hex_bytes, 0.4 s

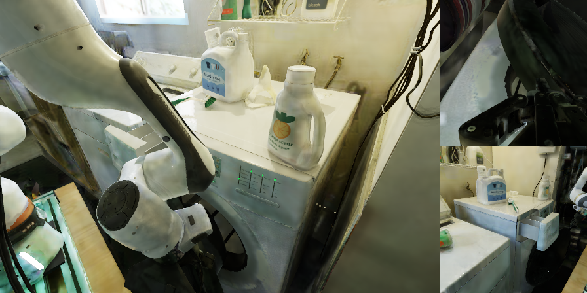R -70 553 290, 24 94 24, -90 13 43, 0. Camera 352, -2 56 83, 100 3 0

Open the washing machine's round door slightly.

84C67B6347FF8088088C2
